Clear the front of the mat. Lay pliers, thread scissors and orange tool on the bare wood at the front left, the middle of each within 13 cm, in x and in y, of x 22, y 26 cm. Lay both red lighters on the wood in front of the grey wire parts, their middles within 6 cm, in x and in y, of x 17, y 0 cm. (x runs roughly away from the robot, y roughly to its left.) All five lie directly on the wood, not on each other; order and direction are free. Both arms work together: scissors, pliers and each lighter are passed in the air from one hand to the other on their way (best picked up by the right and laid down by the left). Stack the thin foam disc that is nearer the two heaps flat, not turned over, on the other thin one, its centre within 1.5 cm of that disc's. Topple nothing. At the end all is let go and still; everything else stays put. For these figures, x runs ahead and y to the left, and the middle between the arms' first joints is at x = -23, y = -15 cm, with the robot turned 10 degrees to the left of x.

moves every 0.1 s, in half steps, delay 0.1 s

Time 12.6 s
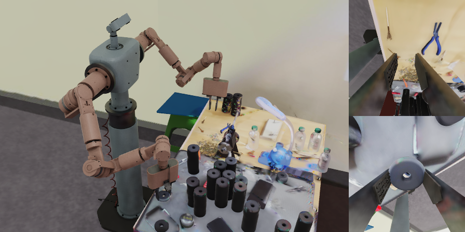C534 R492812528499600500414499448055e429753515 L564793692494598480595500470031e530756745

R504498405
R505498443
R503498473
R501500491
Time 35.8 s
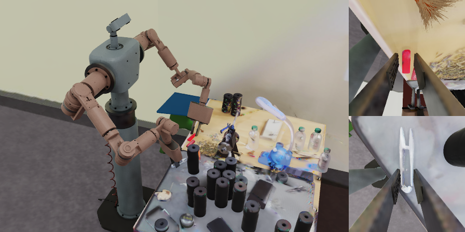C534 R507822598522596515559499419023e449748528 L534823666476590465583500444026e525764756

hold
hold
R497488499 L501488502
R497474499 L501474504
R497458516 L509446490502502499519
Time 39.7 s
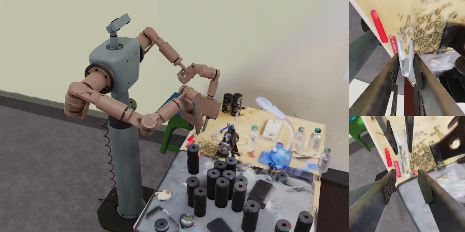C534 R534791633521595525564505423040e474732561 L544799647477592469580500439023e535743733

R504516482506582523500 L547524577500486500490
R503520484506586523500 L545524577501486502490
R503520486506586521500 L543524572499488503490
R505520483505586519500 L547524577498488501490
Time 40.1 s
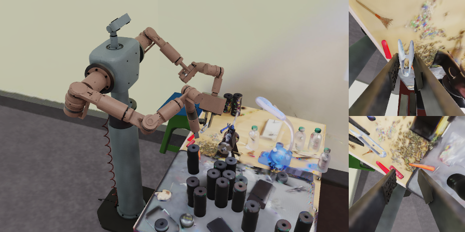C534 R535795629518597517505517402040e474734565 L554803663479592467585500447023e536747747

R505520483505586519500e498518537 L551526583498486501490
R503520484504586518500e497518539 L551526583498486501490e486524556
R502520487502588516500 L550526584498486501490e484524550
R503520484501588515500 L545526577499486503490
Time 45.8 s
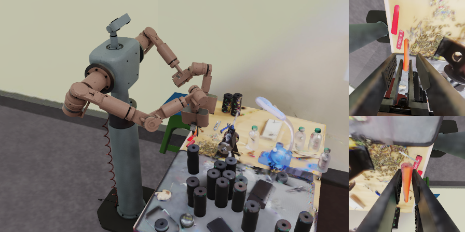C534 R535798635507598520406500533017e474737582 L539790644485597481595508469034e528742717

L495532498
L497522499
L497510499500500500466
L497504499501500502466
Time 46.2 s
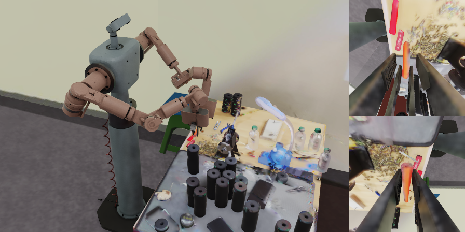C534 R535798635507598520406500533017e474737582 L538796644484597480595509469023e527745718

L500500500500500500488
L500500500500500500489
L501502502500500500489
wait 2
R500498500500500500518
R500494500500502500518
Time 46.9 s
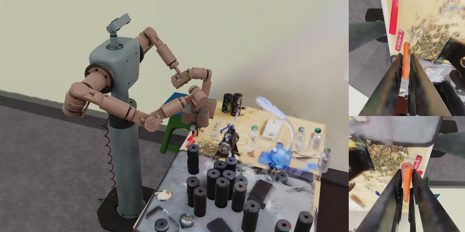C534 R535798635506598520406500533021e474737581 L538796644484597480595509469012e527746718

R491464482500502500509 L501502504
R483436466 L502502506
R464436424499500498540 L518512538496500499490
R443446391499500498540 L533522569492502501490
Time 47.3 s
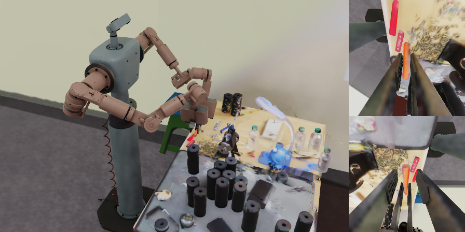C534 R532789630507598520406500533046e474737577 L538797645484597480595509469012e527747721

R458478413498500501525 L548534604492502501490
R482498457498500501509 L556538620489500500490
R493502486 L560540631489500500490e492554618
R499500496 L561538633489500500490e483546612
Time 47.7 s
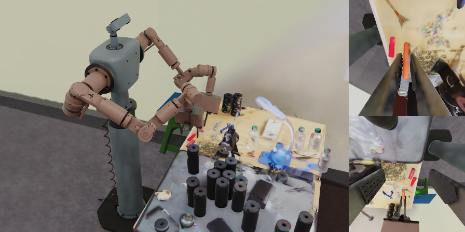C534 R526784617508598519406501534082e472740565 L549803666484595473594505465012e529756741

L558538632489500500490
L558536632489500500490
L551530611489498500490
L542526593492498501490e483510564
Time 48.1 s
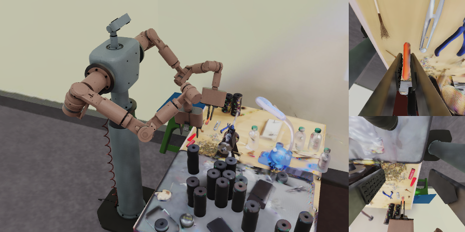C534 R526784617508598519406501533082e472740565 L559810689484593466593502463012e527762761

L526516561e487506530
L513508529
Re500496489 L506502511
Re500496489
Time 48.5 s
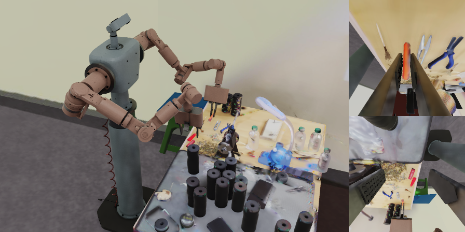C534 R525784617507598519406500533082e472740564 L565813702485591463593501464012e525763770

hold
hold
hold
L500516500
L499534498
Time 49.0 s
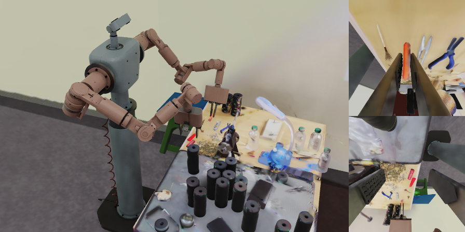C534 R525784616507598519406500533082e472739564 L565814702485591462593501463012e524763770

L498542501
L498544501
L498532501
L498518501
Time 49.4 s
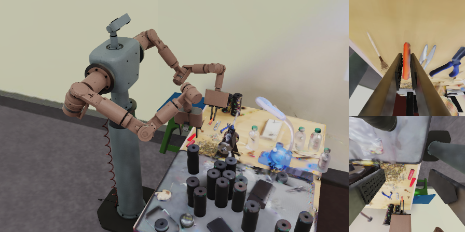C534 R525785616507598519406500533082e472739564 L566821703485591462593501464012e522765771

L500508500499500498514
L500502500499500498511
hold
hold
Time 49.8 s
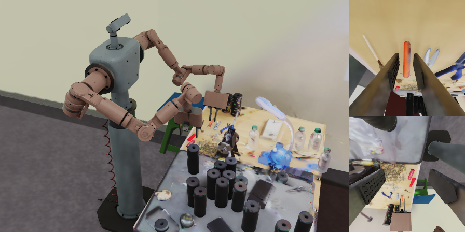C534 R525785616507598519406500533082e472739564 L566823703485591462593500464024e522766771

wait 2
L501488502
L501476504
L499442485500500500540
L496414465500500500540
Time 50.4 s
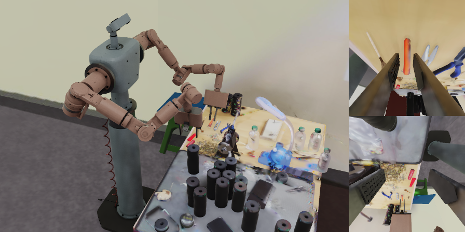C534 R525785616507598519406500533082e472739564 L566821703485591462593500464024e522765771

L494396449497502499535
L492392441497502499519
L496412459499502498506e525472446
L500438481e515480460
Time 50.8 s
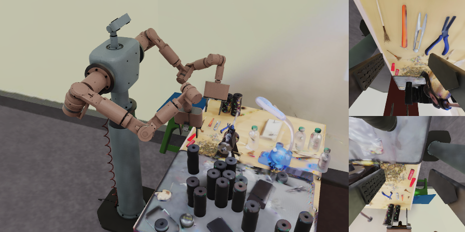C534 R525785616507598519406500533082e472739564 L564800694485591462593500464081e529759764

L500466489
L501486496
L499496498
hold
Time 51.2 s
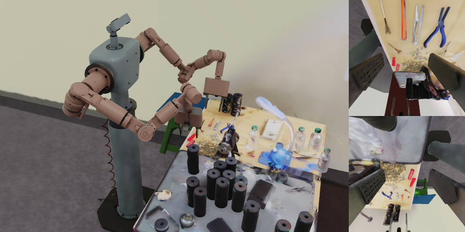C534 R525785616507598519406500533082e472739564 L564794692485591462593500463081e531756759

hold
hold
hold
hold
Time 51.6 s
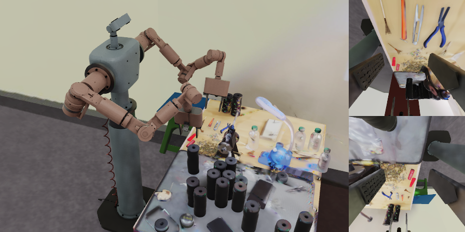C534 R525785616507598519406500533082e472739564 L564794692485591462593500463081e531756759

hold
hold
hold
hold
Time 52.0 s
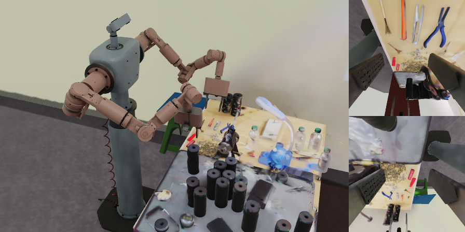C534 R525785616507598519406500533082e472739564 L564794692485591462593500464081e531756759

hold
hold
hold
hold
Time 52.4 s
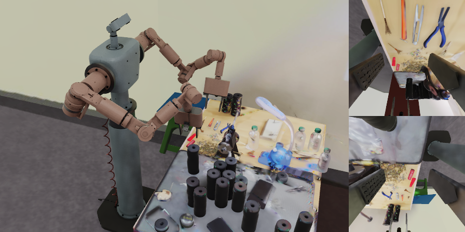C534 R525785616507598519406500533082e472739564 L564794692485591462593500464081e531756759

done
